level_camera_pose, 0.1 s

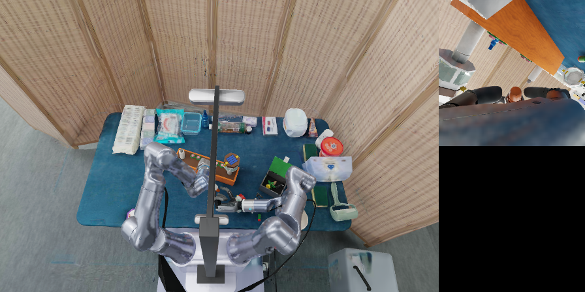R 27 1210 485, -33 12 94, -75 56 -34, 28, tips -11 100 117, -23 130 134, -28 82 85, -45 82 78, -63 85 73. L -31 1161 513, -2 95 -32, 24 32 92, 25, tips -5 93 119, 14 120 146, 16 84 79, 34 89 74, 51 88 66. Camera 1331, 2 85 52, 100 -3 0
R507802371467512594425556466028t500500500i500500500m500500500r500500500l500500500 L492790378498595468524532592025t500500500i500500500m500500500r500500500l500500500

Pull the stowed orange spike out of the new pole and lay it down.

R507802371467512594425556466032 L492790378498595468524532592000i500499500
